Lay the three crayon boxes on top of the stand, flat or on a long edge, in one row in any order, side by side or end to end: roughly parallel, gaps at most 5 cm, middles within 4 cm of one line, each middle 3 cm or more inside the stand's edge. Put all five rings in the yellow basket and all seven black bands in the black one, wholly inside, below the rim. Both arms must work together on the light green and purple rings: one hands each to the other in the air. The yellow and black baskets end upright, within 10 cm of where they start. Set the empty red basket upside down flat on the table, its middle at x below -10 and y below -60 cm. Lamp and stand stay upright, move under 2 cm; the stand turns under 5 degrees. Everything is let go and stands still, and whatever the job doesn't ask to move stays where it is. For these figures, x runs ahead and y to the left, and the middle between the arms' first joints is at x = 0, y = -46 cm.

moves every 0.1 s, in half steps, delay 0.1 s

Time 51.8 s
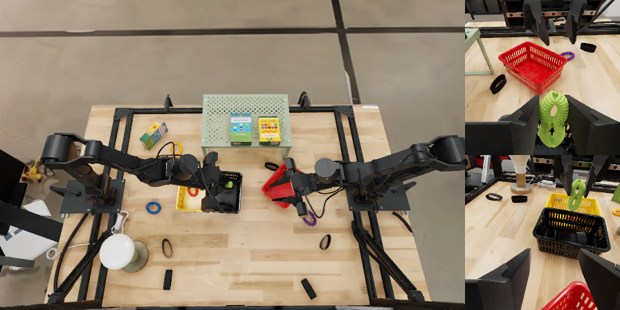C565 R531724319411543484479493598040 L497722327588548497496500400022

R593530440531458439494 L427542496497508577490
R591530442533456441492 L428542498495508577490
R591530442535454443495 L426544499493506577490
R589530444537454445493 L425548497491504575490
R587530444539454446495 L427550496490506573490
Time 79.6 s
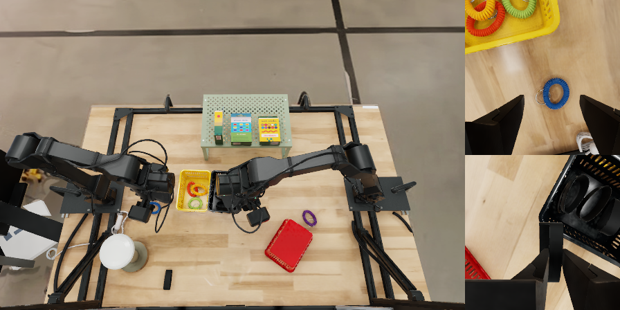C565 R506730319487599499466497594011 L431735320505600498473500404054

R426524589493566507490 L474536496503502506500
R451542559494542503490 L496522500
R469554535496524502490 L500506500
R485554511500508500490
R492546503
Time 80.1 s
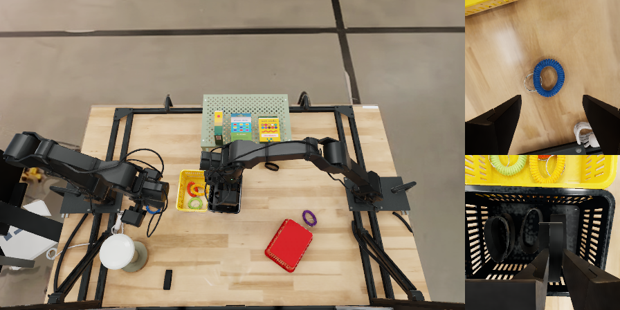C565 R493740335484599501505500600011 L425740319501600500471500404057

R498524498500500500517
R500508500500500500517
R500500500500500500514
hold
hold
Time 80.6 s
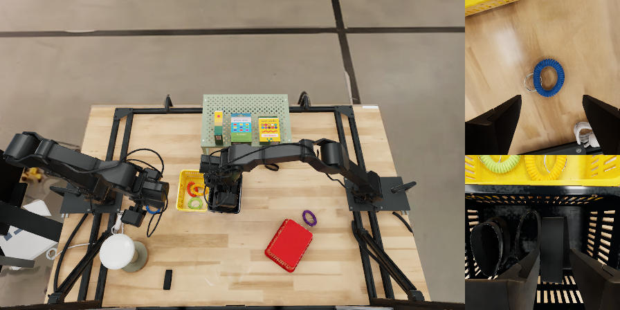C565 R493744335484599501507500600026 L425740319501600500471500404057

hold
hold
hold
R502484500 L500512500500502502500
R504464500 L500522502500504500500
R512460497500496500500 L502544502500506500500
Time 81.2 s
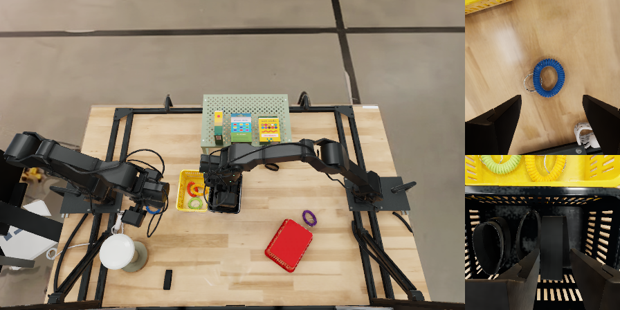C565 R493742335484599501507500600026 L425742319500600500471500404057

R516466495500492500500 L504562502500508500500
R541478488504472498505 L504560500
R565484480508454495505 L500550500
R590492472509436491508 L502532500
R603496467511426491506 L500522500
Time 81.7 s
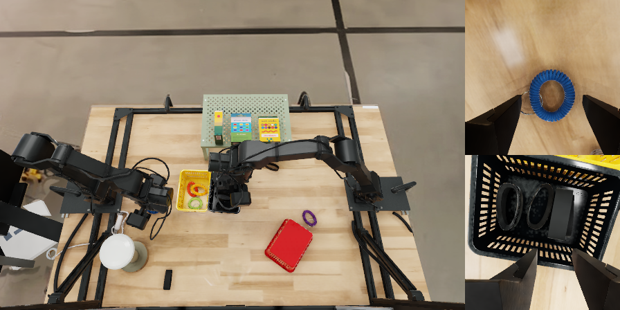C565 R503735332486599501483497599031 L426754319500600500466500406057

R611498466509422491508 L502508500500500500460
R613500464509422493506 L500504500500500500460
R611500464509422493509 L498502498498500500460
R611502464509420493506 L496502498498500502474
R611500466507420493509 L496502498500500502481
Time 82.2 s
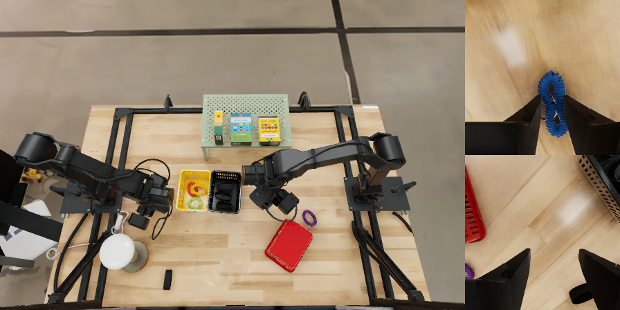C565 R527734324492600500430494571042 L426756320502600501467501406019

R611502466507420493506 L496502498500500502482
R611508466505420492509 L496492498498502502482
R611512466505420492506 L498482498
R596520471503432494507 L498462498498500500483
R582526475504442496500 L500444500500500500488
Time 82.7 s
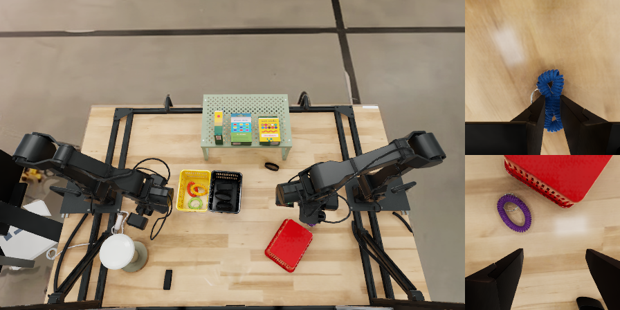C565 R556735314499600501400499502056 L426753320500600500466500406010

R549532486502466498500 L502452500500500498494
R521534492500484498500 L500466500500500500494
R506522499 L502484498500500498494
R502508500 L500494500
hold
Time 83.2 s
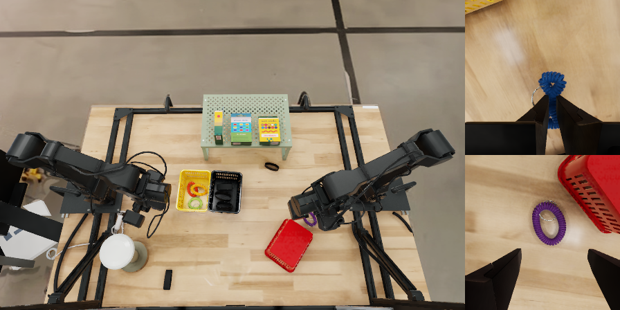C565 R565741311500600501402501481058 L426745319500600500466500406006

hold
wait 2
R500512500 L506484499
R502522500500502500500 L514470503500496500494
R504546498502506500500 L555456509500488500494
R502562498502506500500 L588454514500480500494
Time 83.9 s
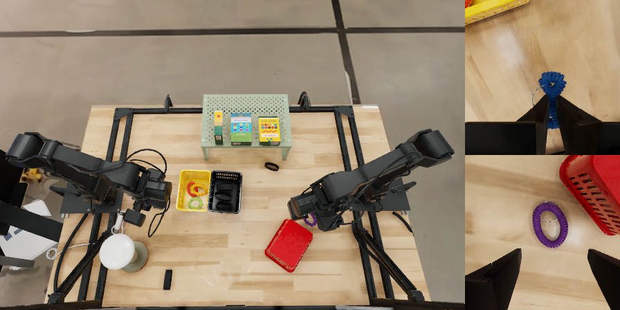C565 R565744311501600501402501481058 L428741320500600500468500405006

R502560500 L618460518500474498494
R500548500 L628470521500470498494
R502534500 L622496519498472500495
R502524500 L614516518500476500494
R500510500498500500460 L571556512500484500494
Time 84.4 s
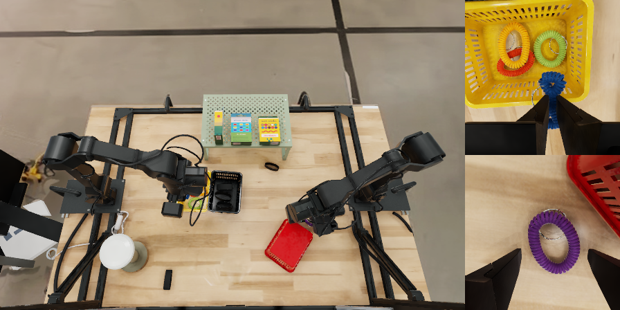C565 R565756311501600502401501483058 L457736324500600500490500401006

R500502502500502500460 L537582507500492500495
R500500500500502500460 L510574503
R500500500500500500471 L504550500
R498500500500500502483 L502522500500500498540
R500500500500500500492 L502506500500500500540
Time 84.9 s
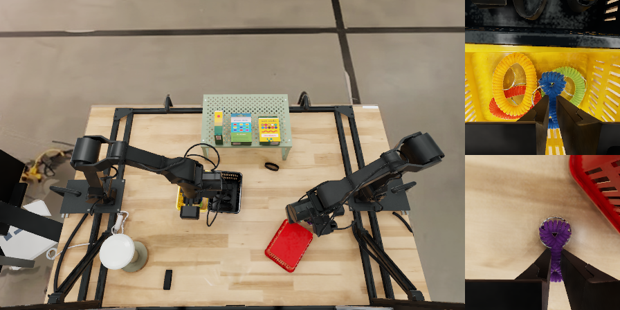C565 R565757311501600502401501484007 L463750326500600500496500400010

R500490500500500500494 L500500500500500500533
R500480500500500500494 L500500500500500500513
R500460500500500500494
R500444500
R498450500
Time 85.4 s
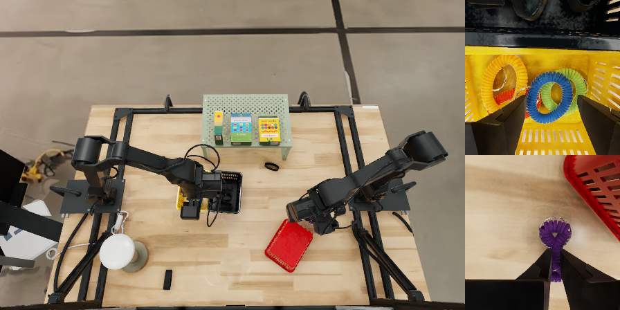C565 R565751311500600502401501484006 L464751326500600500496500400047

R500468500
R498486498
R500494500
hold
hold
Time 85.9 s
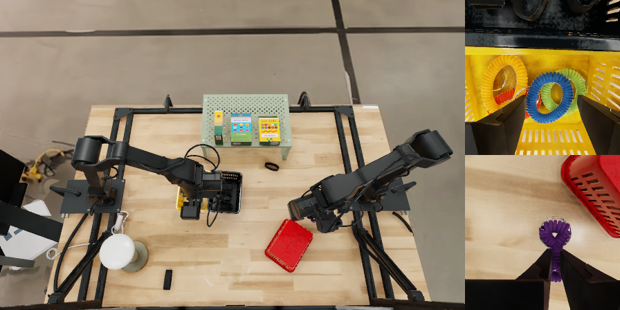C565 R565745311501600502401501484006 L464751326500600500496500400047

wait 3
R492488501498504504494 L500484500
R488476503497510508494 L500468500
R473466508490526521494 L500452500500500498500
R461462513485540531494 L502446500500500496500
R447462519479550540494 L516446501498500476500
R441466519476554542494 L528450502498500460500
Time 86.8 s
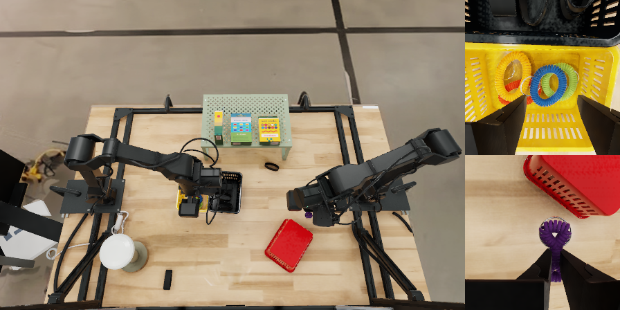C565 R559738313483599496401484505006 L464741326504600500496500400047

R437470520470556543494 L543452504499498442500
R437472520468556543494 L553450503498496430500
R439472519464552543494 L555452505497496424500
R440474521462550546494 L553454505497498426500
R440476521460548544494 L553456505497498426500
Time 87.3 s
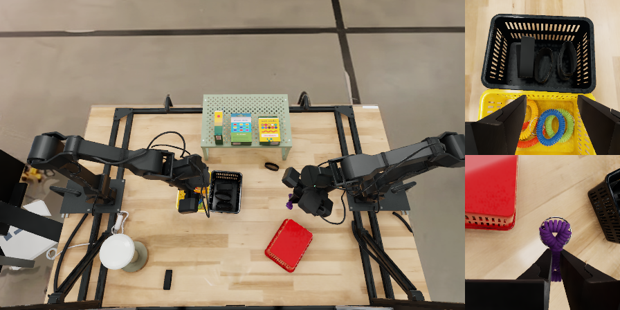C565 R544731318444582489428458555006 L476730327555584499498500400047

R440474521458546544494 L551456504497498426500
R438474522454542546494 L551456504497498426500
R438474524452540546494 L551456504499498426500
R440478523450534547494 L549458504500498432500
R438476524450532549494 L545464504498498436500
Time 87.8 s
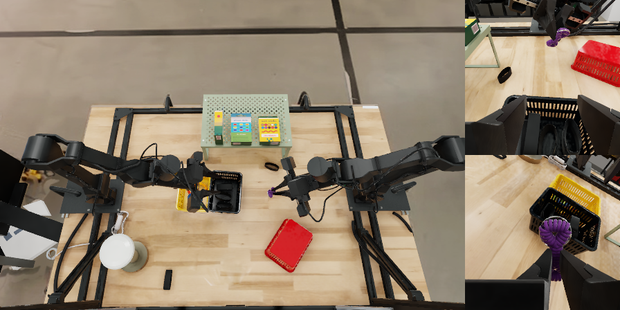C565 R530726323415553491469464588006 L488721328592539499499500400047

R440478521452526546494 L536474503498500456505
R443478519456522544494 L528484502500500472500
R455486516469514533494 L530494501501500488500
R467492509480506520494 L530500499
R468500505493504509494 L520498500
